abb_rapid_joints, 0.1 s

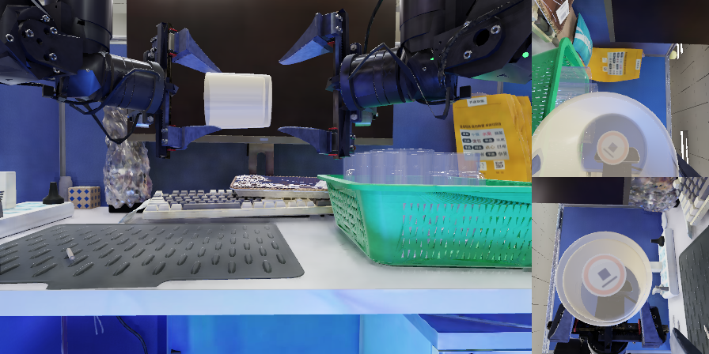R joints 23 98 48 51 -28 90, 408 -27 210, 60 80 -3, -3 -1 -100, 88. L joints -18 99 53 45 30 -87, 445 73 209, 67 -74 -3, 3 -1 100, 78. Camera -29 -2 119, 100 0 -4, 0 -100 1
T_ROB_R: MoveAbsJ [23.2,97.6,48.0,50.9,-28.4,89.9], vmax, fine, tool0;
T_ROB_R: g_MoveTo 87.8;
T_ROB_L: MoveAbsJ [-17.9,99.1,52.6,45.3,29.6,-87.3], vmax, fine, tool0;
T_ROB_L: g_MoveTo 78.1;

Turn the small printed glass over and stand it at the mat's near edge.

T_ROB_R: MoveAbsJ [22.9,98.6,49.5,50.5,-28.8,89.9], vmax, fine, tool0;
T_ROB_L: MoveAbsJ [-17.9,99.1,52.6,45.6,29.7,-87.1], vmax, fine, tool0;
T_ROB_L: g_MoveTo 58.9;
